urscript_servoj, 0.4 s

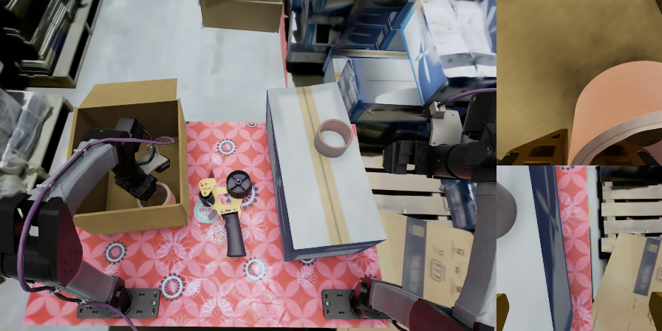R joints -14 77 98 -84 -7 -10, 271 -356 303, 46 1 -89, -3 -100 -2, 93. L joints -6 98 68 -65 5 28, 276 268 67, -9 -7 -99, -55 -83 11, 10. Camera -7 2 850, 43 -2 -90, 0 -100 2
servoj([-0.2386, 1.3414, 1.7084, -1.4677, -0.1181, -0.1771]) # right
rq_move(0) # right
servoj([-0.1045, 1.7113, 1.1881, -1.1313, 0.0845, 0.4919]) # left
rq_move(228) # left

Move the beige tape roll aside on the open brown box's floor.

servoj([-0.1096, 1.7326, 1.1248, -1.0318, 0.1263, 0.4681]) # left
rq_move(255) # left
